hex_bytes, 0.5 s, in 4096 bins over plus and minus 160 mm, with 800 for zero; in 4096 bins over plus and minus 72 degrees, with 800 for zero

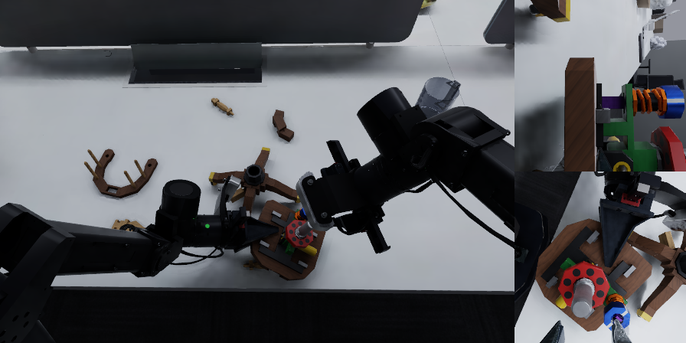R 88 520 255, -55 83 1, -32 -22 92, 32. L 7 639 278, 93 33 14, 34 -94 -7, 12. Camera 707, -2 84 54, 100 3 0

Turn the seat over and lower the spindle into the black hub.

44E8FB61663D6C7D23A13989AE06BE8308A8AC2FFF
